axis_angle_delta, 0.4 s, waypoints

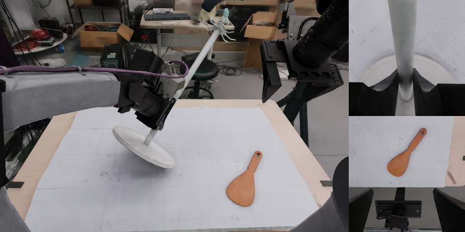R 272 -269 301, 46 2 -89, 0 -100 -2, 87. L 369 9 131, 54 -39 -74, -66 -74 -9, 19. Camera -91 -6 548, 77 -5 -64, -4 -100 3

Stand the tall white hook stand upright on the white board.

right position: 0.0 0.0 0.0
left position: 0.3 -3.8 -0.6; rotation: -0.73 -0.68 0.08 20.9; gripper: 0.0
